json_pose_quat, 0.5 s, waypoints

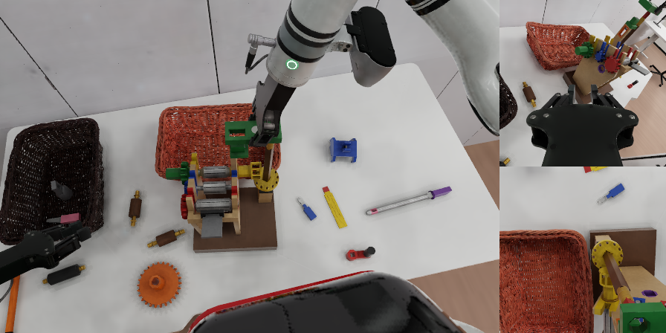R 397 -35 341, 5 25 -97, -98 18 -1, 35. L 323 282 245, 44 -78 -44, -64 -62 46, 23. Camera 112 38 792, 44 -10 -89, -21 -98 0
{"right": {"position": [0.397, -0.035, 0.341], "rotation": [0.102, -0.635, 0.761, 0.082], "gripper": 0.035}, "left": {"position": [0.323, 0.282, 0.245], "rotation": [0.380, 0.819, -0.216, 0.371], "gripper": 0.023}}

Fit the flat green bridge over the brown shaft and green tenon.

{"right": {"position": [0.397, -0.034, 0.325], "rotation": [0.102, -0.636, 0.761, 0.081], "gripper": 0.032}, "left": {"rotation": [0.380, 0.819, -0.216, 0.372]}}
